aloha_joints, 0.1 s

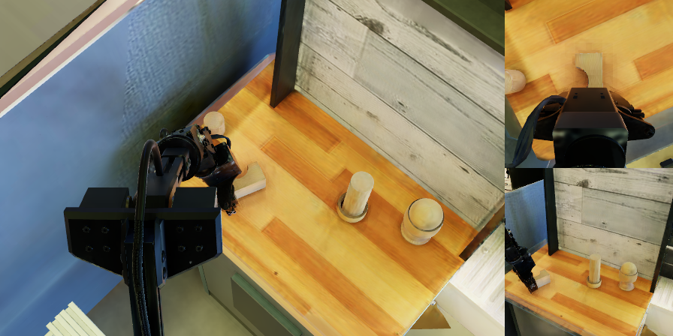R joints 45 38 12 -21 36 83, 285 230 18, 22 -11 -97, -38 -92 1, 41. Camera 59 -49 844, 30 30 -91, 70 -71 0
[0.785, 0.659, 0.210, -0.359, 0.624, 1.457, 0.80]

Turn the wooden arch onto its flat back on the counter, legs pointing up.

[0.775, 0.664, 0.198, -0.351, 0.632, 1.421, 0.82]
